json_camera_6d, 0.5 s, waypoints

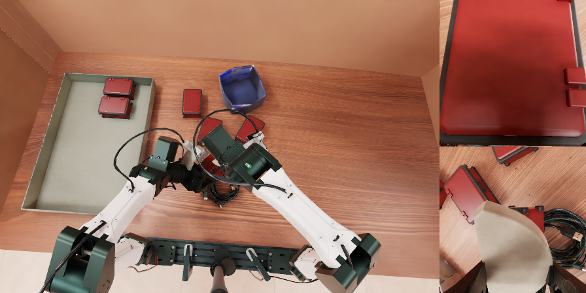R 31 36 717, -6 -5 100, 56 83 7, 45. L -44 94 809, 73 13 67, 59 38 -71, 72. Camera 893, 1 -33 -94
{"right": {"position": [0.031, 0.036, 0.717], "rotation": [0.827, -0.561, 0.027, 0.558, 0.827, 0.074], "gripper": 0.045}, "left": {"position": [-0.044, 0.094, 0.809], "rotation": [0.349, -0.916, -0.199, 0.588, 0.380, -0.714], "gripper": 0.072}}

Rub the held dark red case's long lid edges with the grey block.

{"right": {"position": [0.022, 0.044, 0.731], "rotation": [0.809, -0.588, 0.024, 0.586, 0.809, 0.050], "gripper": 0.000}, "left": {"position": [-0.038, 0.087, 0.798], "rotation": [0.311, -0.933, -0.184, 0.512, 0.327, -0.795], "gripper": 0.030}}
